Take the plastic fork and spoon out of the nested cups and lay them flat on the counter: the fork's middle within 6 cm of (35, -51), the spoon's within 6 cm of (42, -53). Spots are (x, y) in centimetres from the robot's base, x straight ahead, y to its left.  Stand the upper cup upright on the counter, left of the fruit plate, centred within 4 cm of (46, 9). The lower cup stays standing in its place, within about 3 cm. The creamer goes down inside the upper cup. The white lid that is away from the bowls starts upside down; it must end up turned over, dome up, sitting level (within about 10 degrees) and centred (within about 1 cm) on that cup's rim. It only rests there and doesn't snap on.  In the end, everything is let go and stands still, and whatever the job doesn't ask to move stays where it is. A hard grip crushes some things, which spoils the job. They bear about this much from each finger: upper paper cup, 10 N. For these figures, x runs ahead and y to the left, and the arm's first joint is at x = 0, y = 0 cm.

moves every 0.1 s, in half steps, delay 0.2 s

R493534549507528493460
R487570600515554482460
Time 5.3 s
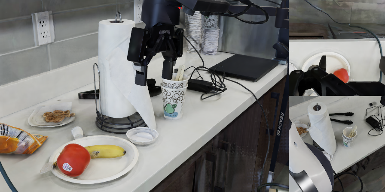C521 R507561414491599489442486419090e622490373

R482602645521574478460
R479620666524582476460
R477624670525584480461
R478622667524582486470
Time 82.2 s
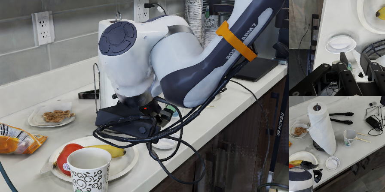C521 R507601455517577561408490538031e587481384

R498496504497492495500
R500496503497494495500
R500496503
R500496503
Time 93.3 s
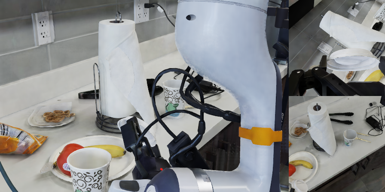C521 R500585419483477596554579529088e547492380

R452494380576494434490
R454504386575496443490
R458516405565498457490
R459522421559498466490
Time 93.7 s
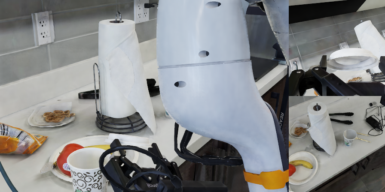C521 R495581401464453580578532554088e533504373

R458534461539496482490
R456540497521496495490
R464528508510496503490
R472512505503494505490
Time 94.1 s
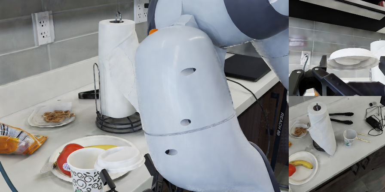C521 R490585391453441566582500558088e524516366

R481500497500494507490
R484492491499492506490
R486490490499492506490
R487490492499492506490
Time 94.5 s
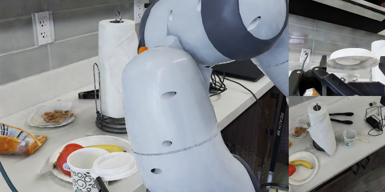C521 R488589393454440565583497556088e521521366

R488492494499492506490
R493494497499494506490
R497494500
R500496503
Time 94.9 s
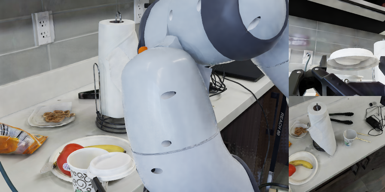C521 R487588392453439564581498558088e521521366

hold
hold
hold
hold
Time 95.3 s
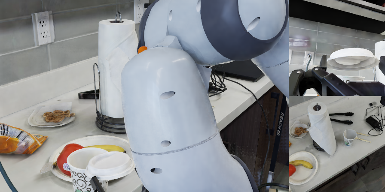C521 R486588392453438563581499559088e521521366

hold
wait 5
R481498528498502497490
R460496557495500496490
R443498579494500495490
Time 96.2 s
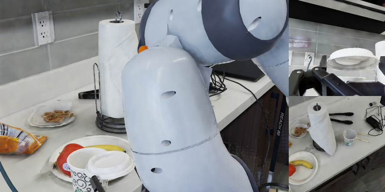C521 R486588392453438563580500560088e521520366

R438498592495502493490
R449506580503504498490
R460514562511504502490
R475530534515504504490
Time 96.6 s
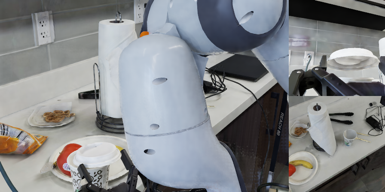C521 R479587401453438563579502561088e521518369

R481544515515502504490
R488550501512502504490
R493550493508500504490
R496540491
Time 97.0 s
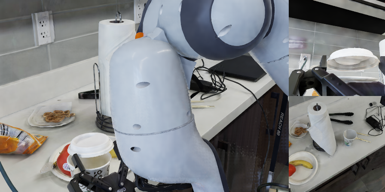C521 R475588409456434561580501559088e519521372

R496530491
R497520492
R498514494
R499514496
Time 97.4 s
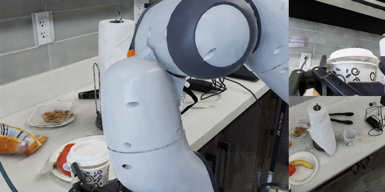C521 R475591408456433560580500560088e516526372

R499514496
R500514497
R502510499
R500506500
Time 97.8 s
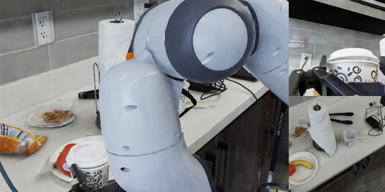C521 R474592408457432559580501560088e515527372

hold
hold
hold
hold
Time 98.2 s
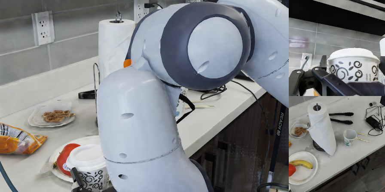C521 R474594408457431558580500560088e515529372

hold
hold
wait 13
R503502500500500497514
R503504500
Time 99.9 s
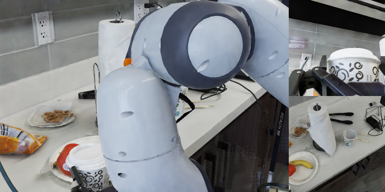C521 R474593408457431559580501559088e515529372

R503508500
R500512500
R502516499
R502520496
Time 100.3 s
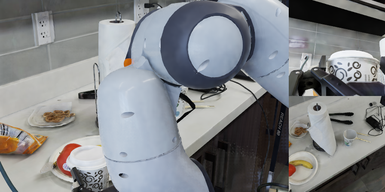C521 R475593408456431558580500560090e515529372

R510520486
R517520476
R529512458
R538502442
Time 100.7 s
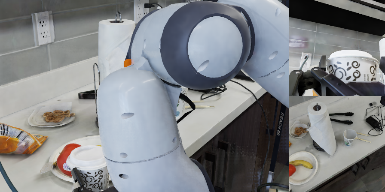C521 R475594408456432559581500559090e515529372

R542492434
R541488433
R527492452
R515494472
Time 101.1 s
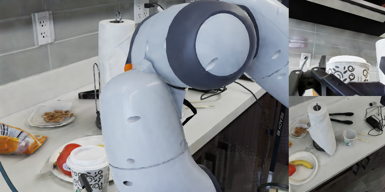C521 R480593401457433560581500558090e515529369

R506496488
R504498495
R504498495
R504498495
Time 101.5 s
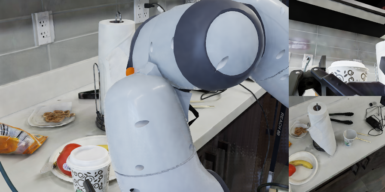C521 R482593397456433559581499559090e516529367

R502498496
R502500496
R500502497
R499502496
R499502496
